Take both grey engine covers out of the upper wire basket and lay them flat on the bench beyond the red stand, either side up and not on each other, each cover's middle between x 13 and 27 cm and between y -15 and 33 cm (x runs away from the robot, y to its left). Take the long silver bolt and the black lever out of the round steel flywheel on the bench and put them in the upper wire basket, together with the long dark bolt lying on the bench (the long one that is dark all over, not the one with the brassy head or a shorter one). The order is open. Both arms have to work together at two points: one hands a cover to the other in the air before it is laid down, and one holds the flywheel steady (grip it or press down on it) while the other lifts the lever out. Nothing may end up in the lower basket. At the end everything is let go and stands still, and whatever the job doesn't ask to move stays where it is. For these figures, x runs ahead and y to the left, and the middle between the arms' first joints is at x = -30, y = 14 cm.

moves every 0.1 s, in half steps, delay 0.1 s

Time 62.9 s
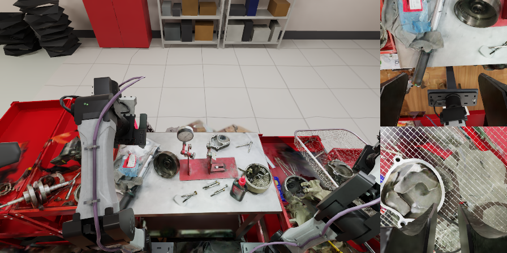C549 R656659334542582539575493434025 L446629344502590544600499498087

R504540509
R502544510495502504500
R502550510496502506500
R502552510494502507500
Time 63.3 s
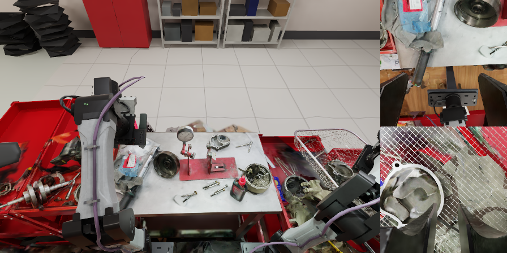C549 R657661336543581540575493434025 L446629344502590544600499498087

R503548507494502507500
R503544507494502507500
R500546504492502507500
R499546503493502509500
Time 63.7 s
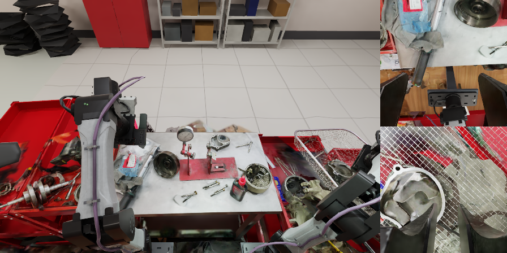C549 R658661336544580541575492434025 L446629344502590544600499498087

R498546501493504509500
R498546501491504510500
R498546501491504510500
R498546501491504510500
R498544501493504509500
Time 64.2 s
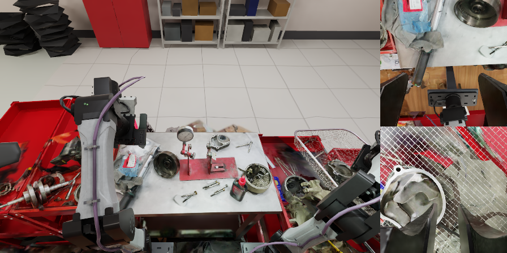C549 R658661337544580541575492435025 L446629344502590544600499498087

R497542499493504509500
R497536499494504507500
R499528498493504505500
R499526498495504504500
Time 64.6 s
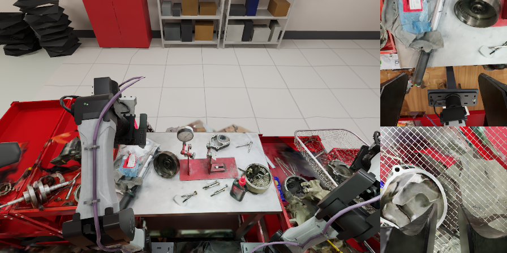C549 R658663337543581540575493435025 L446629344502590544600499498087

R499524498495504504500
R499524498495504504500
R499524498496504506500
R499524498496504506500
R499524498496504506500
R501524497495504504500
R500524496495504504500
R499522498495502504500
R499520498495502504500
R499520498495502504500
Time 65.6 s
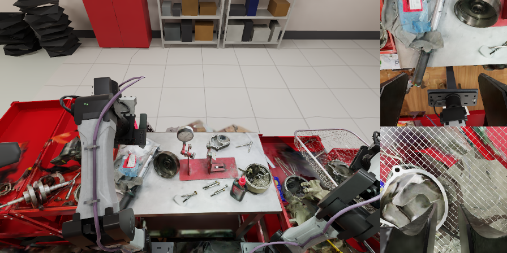C549 R658664337542582540575493435025 L446629344502590544600499498087

R499520498495502504500
R499518498
R499516498
R499514498
R499510498
